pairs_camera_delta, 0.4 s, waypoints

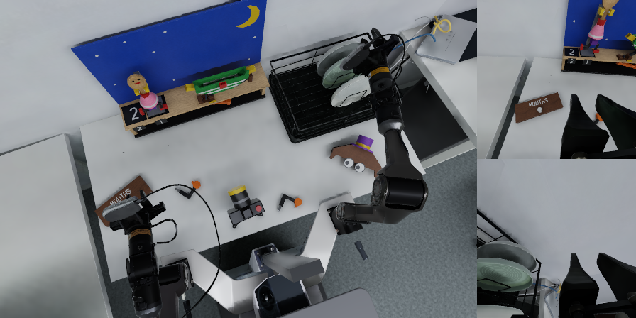R 382 -353 862, 1 -91 42, 42 -38 -83, 32. L -282 105 821, -31 -61 73, 93 -36 9, 31. Camera 1080, 0 -28 -96

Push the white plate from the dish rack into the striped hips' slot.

R: position x=+25 y=+14 z=+7 rotation rx=-3.3 ry=-2.9 rz=+7.1 grip=+1 | L: position x=+1 y=+17 z=-7 rotation rx=+4.5 ry=-2.7 rz=+1.7 grip=+1
